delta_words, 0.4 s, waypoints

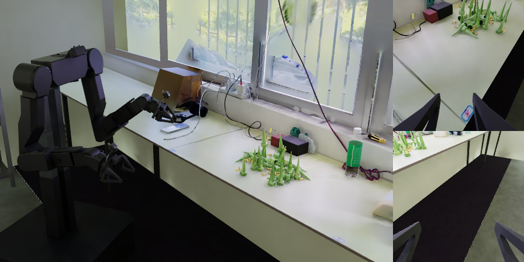R -289 782 1615, 88 34 -34, -37 2 -93, 99. L -115 677 2015, 84 51 -20, -23 -1 -97, 43. Base. Camera 829, 0 34 94, 100 0 0

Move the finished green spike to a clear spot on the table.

R right 0 L right 0 tipaway 0 open 1 B519495492
